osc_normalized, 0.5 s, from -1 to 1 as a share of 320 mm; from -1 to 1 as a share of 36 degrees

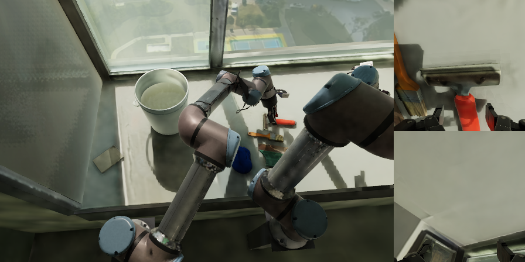R 496 -733 281, 29 -63 -72, 74 63 -25, 87. L 543 -402 27, -35 -38 -86, 91 -36 -22, 60. Camera -93 43 1121, 48 -2 -88, -7 -100 -2

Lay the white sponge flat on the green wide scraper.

[0.000, 0.000, 0.000, 0.000, 0.000, 0.000, -1.00, 0.001, 0.000, 0.037, -0.001, -0.005, 0.000, -0.37]
